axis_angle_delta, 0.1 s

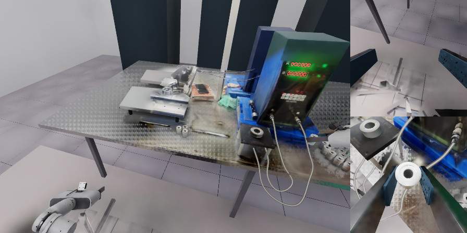R 580 -590 159, 62 34 -71, 48 -88 0, 30. L 516 409 -135, 74 0 -68, 1 -100 1, 94. Base. Camera 55 2 646, 81 0 -58, 0 -100 1

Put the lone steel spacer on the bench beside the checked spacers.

right position: 1.2 4.9 1.9; rotation: -0.30 0.13 -0.95 0.9; gripper: 0.0
left position: 0.0 0.0 0.0; rotation: 0.01 -0.69 0.72 0.1
base: 0.0 0.0 0.0
